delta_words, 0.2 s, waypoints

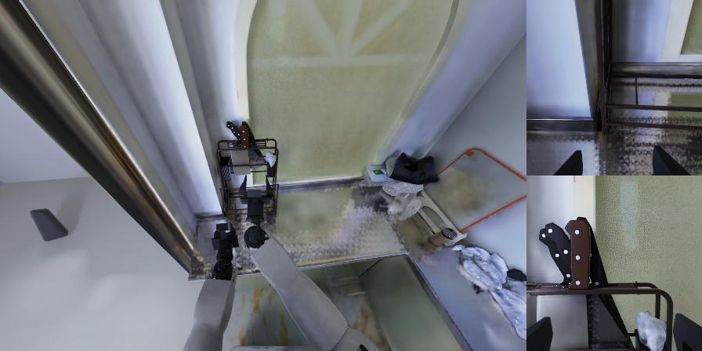R -27 504 467, 0 -34 94, 100 0 0, 72. L -165 752 405, -13 26 96, 99 1 13, 41. Base. Camera 938, 0 72 69, 100 0 0

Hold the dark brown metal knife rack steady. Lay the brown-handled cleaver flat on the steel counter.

R right 0 tipaway 0 close 1 L right 0 tipaway 0 close 1 B510498504
